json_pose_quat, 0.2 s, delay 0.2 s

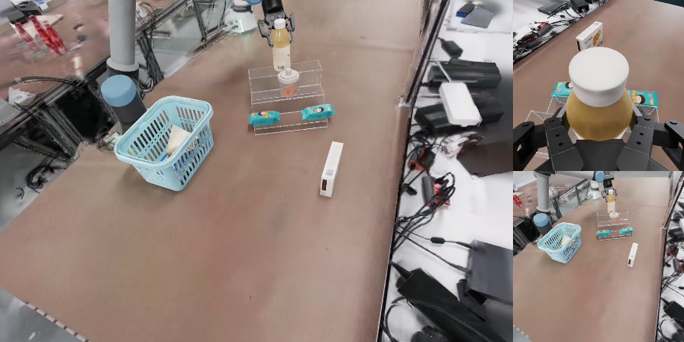R 498 377 269, 44 -63 -64, -82 -57 -1, 61. Camera 875 -595 759, -33 56 -76, 91 39 -11
{"arm": {"position": [0.498, 0.377, 0.269], "rotation": [0.195, 0.801, -0.421, 0.378], "gripper": 0.061}}

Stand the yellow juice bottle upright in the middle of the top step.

{"arm": {"position": [0.499, 0.377, 0.265], "rotation": [0.199, 0.803, -0.419, 0.375], "gripper": 0.085}}
